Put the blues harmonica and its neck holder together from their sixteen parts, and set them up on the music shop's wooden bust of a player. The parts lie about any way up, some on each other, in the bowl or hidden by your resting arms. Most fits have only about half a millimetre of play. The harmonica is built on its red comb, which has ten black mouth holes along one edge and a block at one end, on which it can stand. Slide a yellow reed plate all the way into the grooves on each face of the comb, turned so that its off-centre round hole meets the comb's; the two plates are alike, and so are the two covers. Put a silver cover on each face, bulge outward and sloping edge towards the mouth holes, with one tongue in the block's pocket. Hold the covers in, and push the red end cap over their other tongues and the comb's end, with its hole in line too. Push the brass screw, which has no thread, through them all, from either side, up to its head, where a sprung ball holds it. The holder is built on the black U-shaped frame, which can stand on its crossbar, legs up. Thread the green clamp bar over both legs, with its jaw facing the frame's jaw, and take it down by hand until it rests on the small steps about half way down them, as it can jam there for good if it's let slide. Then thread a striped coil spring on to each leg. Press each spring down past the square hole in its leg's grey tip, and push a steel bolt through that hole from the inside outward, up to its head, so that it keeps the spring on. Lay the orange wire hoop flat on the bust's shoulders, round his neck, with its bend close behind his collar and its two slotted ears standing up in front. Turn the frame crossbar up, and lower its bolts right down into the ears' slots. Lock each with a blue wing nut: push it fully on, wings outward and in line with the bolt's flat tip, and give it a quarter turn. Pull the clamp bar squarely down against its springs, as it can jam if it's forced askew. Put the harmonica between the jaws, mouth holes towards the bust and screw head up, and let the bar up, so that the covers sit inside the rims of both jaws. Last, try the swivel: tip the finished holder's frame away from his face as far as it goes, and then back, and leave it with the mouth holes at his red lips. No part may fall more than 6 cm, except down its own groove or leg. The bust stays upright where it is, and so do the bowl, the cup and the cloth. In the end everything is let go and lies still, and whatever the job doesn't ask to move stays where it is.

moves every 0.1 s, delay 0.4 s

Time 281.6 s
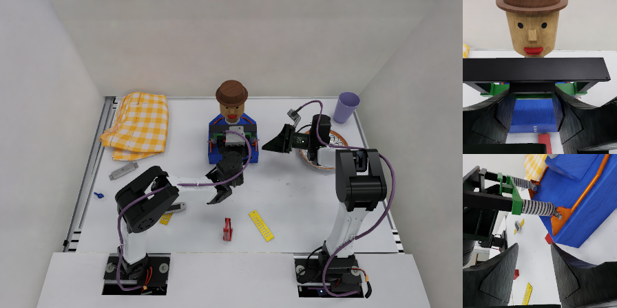C558 R526701386405512527525582551046 L498687389499497600600499501065

L500496500
L499496500
L499496500
L499496500
L500496500
L500496500
L500496500
L500496500
L500496500
L500496500
L500496500
L500496500
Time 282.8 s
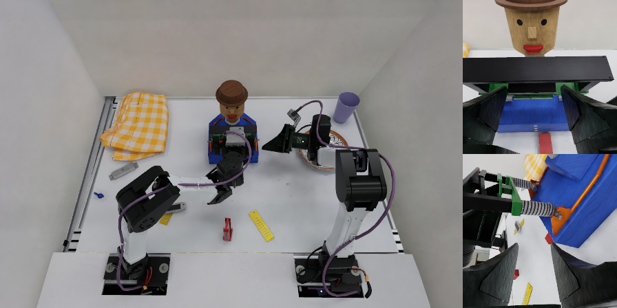C558 R526701386405512527525582551046 L498688389499498600600500501080

L500497500
L500497500
L500497500
L500497500
L500497500
L500497500
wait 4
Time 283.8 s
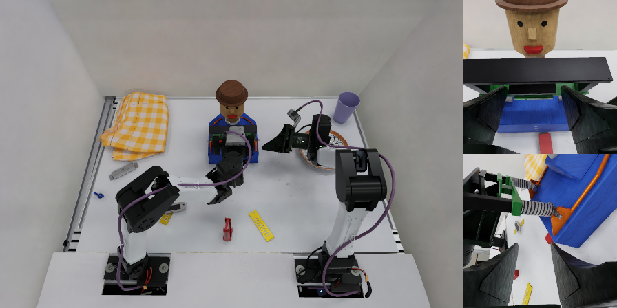C558 R526701386405512527525582551046 L498687389499498600600500501080

R511494511495513496520
R522487523490527491520
R540484529484542485515
R555481529481553480500
